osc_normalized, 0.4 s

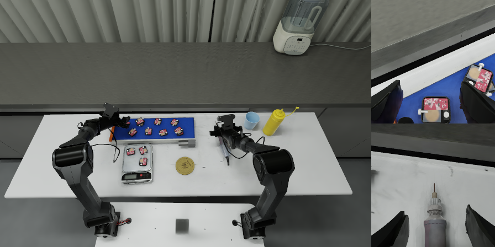R 443 -201 75, 76 16 -63, 21 -98 0, 57. L 477 310 113, 73 -28 -62, -43 -89 -11, 59. Camera -133 -25 933, 57 1 -82, 1 -100 0

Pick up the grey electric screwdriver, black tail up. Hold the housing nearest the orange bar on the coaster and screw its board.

[0.041, 0.011, -0.185, -0.020, 0.099, 0.006, -0.14, -0.019, 0.005, -0.231, -0.028, 0.121, 0.004, -0.18]
